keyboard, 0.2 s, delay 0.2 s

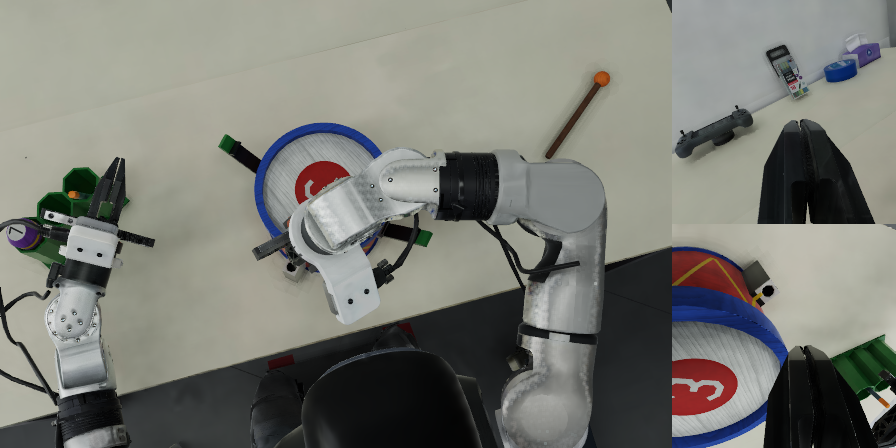R -45 755 137, -34 94 -5, -80 -31 -52, 0. L -242 757 232, 26 -9 96, 92 32 -21, 0. Camera 932, 0 98 22, 100 0 0

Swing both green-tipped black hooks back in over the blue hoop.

R> d11 s4 k6 e6 j1 L> d7 f4 w15 k7 e4 j1
